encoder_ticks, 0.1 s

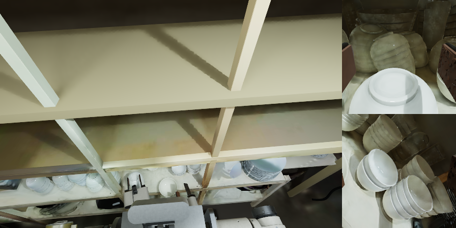R joints -94 65 -109 96 -80 -139, 274 -97 191, 97 17 -19, 25 -57 78, 84. L joints 74 66 -110 -112 -100 84, 380 208 162, 98 20 -8, 20 -98 0, 69. Camera -61 -37 1289, 66 -3 -75, -7 -100 -3
982,2787,805,3143,1139,468,84,2889,2795,802,779,910,3006,69

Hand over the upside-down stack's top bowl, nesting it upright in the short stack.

982,2787,805,3143,1139,468,84,2879,2794,819,772,917,2988,67
